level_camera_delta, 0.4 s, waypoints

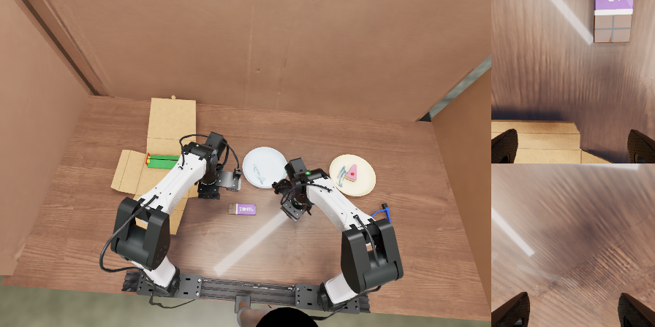R 194 861 240, 3 100 -4, 72 0 70, 57. L -91 812 304, 9 100 1, -7 2 -100, 70. Camera 932, 2 90 44, 100 -2 0

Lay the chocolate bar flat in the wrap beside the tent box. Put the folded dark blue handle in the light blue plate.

R608487494504559502494 L605539453498495509499
